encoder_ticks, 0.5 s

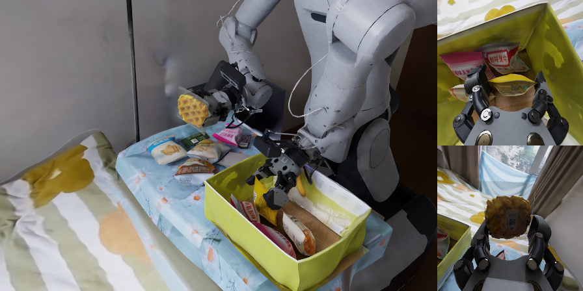R joints -71 -50 28 -111 -84 51 4, 440 -88 256, 97 21 11, 16 -92 35, 83. L joints -11 -89 68 -113 -87 30 72, 385 114 105, 80 -10 -59, -20 -97 -12, 92. Camera 847 598 711, -48 -67 -57, -81 58 0
1244,1476,2365,786,1092,2624,2095,83,1926,1036,2826,761,1060,2390,2872,92

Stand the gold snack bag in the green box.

1244,1476,2365,786,1092,2624,2095,81,1890,1055,2806,672,1024,2399,2924,99
